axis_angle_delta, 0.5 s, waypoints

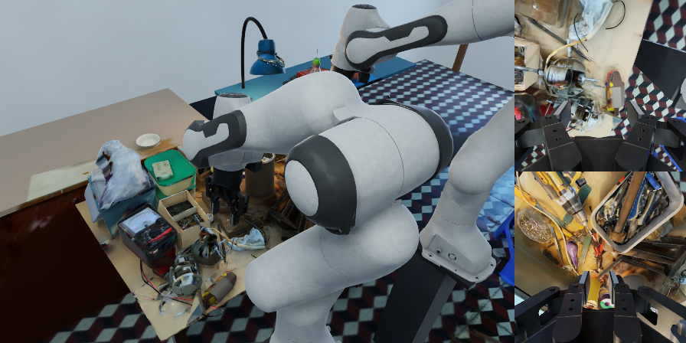R 460 -200 318, 12 12 -99, -71 70 0, 23. L 320 301 217, -8 18 -98, -97 -23 4, 63. Camera -318 644 931, 64 -45 -62, -57 -82 0

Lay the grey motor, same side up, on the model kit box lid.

right position: 0.0 0.0 0.0
left position: -6.1 5.4 -10.3; rotation: -0.01 0.69 0.73 5.8; gripper: 6.3
